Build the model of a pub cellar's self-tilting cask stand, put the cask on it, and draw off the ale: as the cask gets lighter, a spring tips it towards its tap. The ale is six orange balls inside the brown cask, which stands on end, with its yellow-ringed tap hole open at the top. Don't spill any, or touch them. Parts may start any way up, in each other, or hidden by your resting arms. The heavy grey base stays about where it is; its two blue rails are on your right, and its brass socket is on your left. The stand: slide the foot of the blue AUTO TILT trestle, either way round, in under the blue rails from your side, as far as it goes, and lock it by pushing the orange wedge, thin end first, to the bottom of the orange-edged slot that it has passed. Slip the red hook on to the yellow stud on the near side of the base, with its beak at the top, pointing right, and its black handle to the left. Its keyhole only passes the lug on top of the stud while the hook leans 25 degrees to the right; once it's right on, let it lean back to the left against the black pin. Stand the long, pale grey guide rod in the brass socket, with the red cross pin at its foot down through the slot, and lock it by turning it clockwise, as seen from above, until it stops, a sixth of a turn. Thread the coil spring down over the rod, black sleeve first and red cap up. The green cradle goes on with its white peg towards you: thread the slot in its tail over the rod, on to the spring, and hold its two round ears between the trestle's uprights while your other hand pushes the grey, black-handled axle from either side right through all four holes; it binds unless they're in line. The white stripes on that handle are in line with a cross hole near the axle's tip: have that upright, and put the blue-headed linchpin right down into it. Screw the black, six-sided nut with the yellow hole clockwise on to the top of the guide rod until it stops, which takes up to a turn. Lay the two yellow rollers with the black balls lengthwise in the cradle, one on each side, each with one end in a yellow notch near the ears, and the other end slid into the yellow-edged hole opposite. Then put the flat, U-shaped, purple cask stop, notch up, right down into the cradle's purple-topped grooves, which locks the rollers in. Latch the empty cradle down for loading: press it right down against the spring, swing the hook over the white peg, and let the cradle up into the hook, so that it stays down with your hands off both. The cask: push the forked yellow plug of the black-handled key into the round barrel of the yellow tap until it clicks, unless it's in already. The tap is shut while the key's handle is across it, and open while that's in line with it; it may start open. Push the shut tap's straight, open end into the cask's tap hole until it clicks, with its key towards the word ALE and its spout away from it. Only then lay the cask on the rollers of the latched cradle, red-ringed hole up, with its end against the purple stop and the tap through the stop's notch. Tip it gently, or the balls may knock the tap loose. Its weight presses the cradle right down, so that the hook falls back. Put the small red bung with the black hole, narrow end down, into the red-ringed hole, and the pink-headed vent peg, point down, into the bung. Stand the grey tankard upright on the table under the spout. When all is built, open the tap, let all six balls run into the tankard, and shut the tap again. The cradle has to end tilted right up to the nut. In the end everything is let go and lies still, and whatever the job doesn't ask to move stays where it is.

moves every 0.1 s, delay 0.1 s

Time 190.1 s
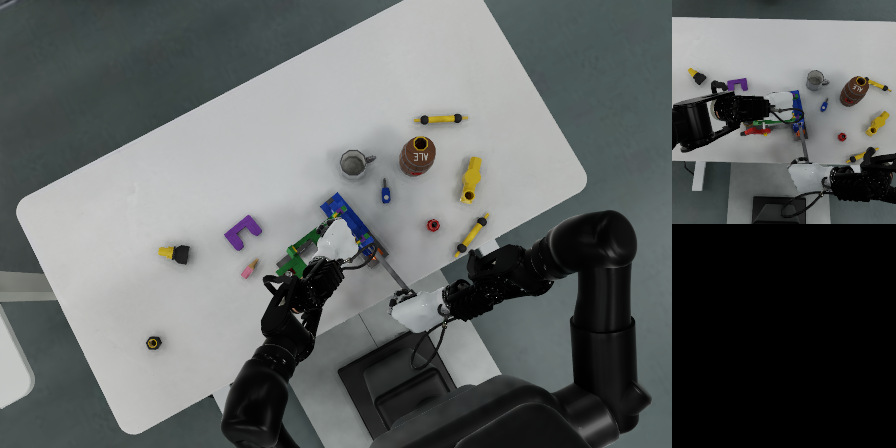C583 R548832250527596500428520434020e599724276 L500831275482597483573525564015e474733212

R499500502
R499500503
R499500502
R499500502e493495497
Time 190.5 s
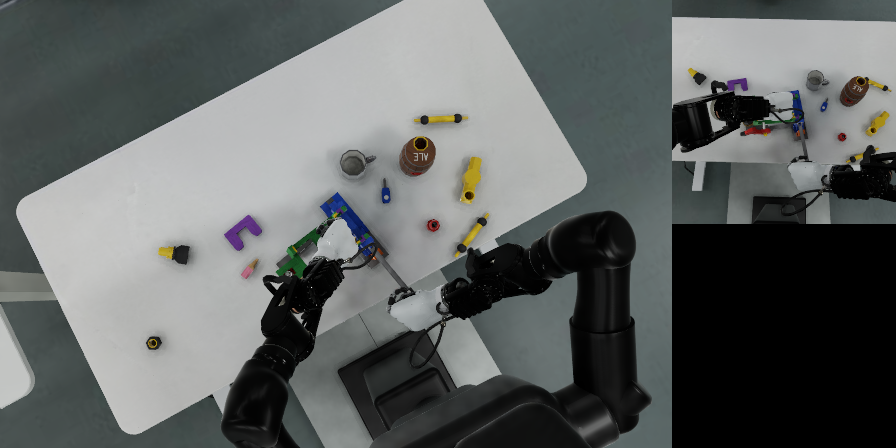C583 R548832251527596500428521434020e598724276 L500831275482597483573525564015e474733212

R498500502e492495496
R497499502
R499499502
R499500502
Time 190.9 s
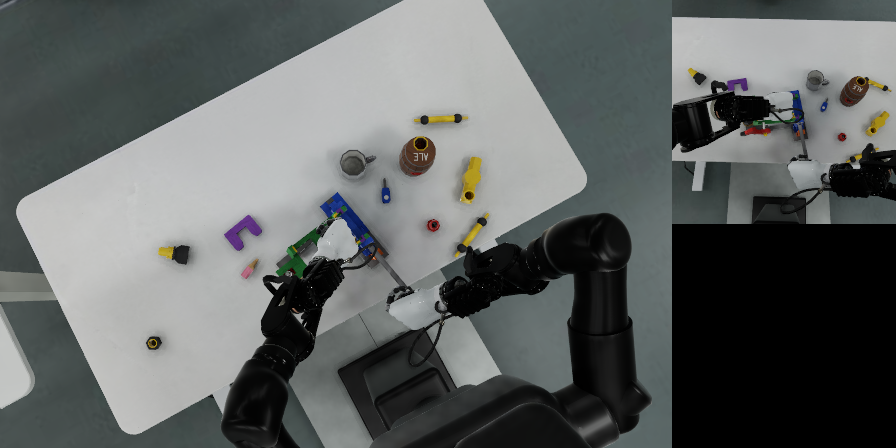C583 R547832252527596500428521433020e596723275 L500831275482597483573525564015e474733212

R498500503
R498500502
R498500501
R499500501e494496497
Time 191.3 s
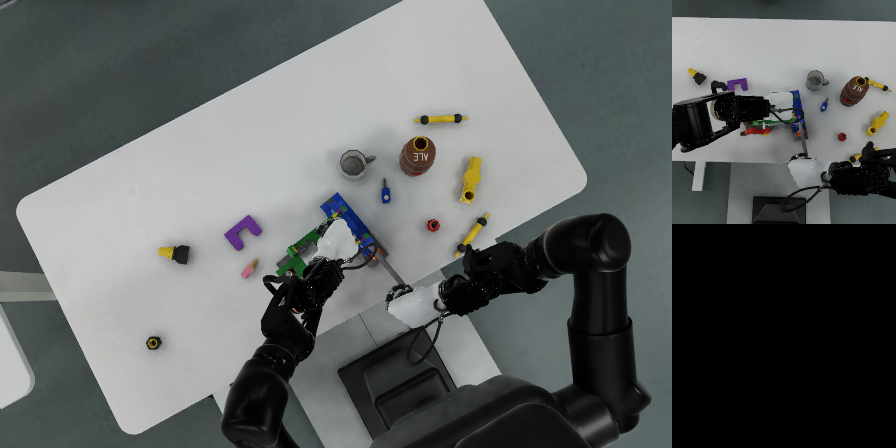C583 R547832253527596500428521434020e596723275 L500831275482597483573525564015e474733212

R499500502e493496497
R497499502
R498499502
R499500502
